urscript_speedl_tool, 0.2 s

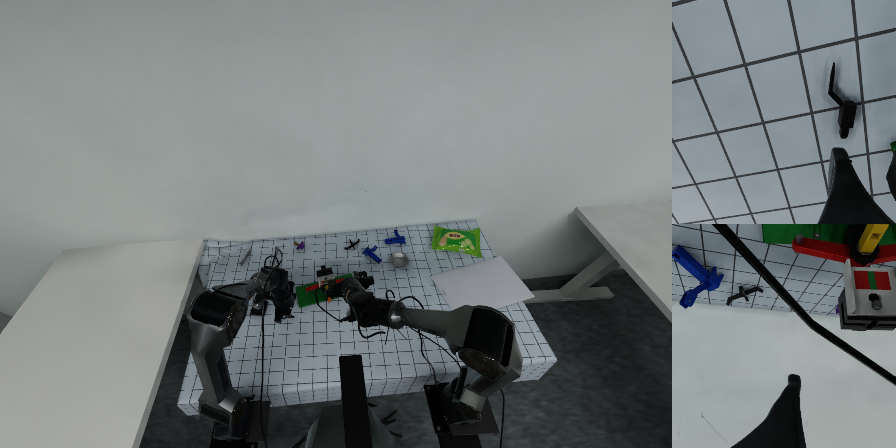R 5 750 432, -22 64 74, -96 -1 -28, 67. L -197 917 405, 3 100 0, 21 -1 98, 26. Camera 984, -2 75 66, 100 3 0

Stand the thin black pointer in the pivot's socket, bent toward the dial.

speedl(in_tool([0.002, -0.002, 0.000, 0.00, 0.00, -0.02]), a=5) # right
rq_move(83) # right
speedl(in_tool([0.002, -0.004, 0.011, 0.03, 0.03, -0.01]), a=5) # left
rq_move(188) # left
